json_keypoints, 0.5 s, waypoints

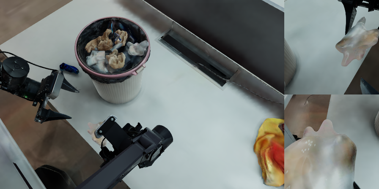R 339 -146 144, -19 74 -64, 98 16 -11, 57. L 318 3 213, 54 -63 -56, -74 -67 3, 87. Camera 269 -379 866, 32 35 -88, 74 -67 0
{"right": {"points": [361.4, -234.8, 221.6, 301.0, -151.9, 148.4, 376.5, -140.0, 140.0]}, "left": {"points": [253.0, 78.7, 279.7, 278.6, -32.5, 214.6, 357.9, 39.3, 211.2]}}

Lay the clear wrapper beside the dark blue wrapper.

{"right": {"points": [361.2, -234.9, 221.6, 320.7, -148.7, 146.2, 356.6, -143.1, 142.2]}, "left": {"points": [274.6, 62.1, 241.1, 261.9, -53.1, 179.0, 361.7, -13.9, 178.5]}}
